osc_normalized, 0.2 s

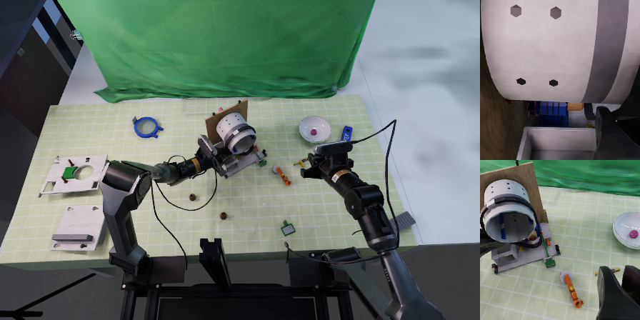R 259 -221 256, 80 25 -55, 26 -96 -6, 13. L 371 27 86, 52 -81 -27, -84 -54 0, 11. Camera -136 -10 934, 49 0 -87, 1 -100 0

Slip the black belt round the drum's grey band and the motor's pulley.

[0.000, 0.000, 0.000, 0.000, 0.000, 0.000, 0.73, 0.000, 0.000, 0.000, 0.000, 0.000, 0.000, 1.00]
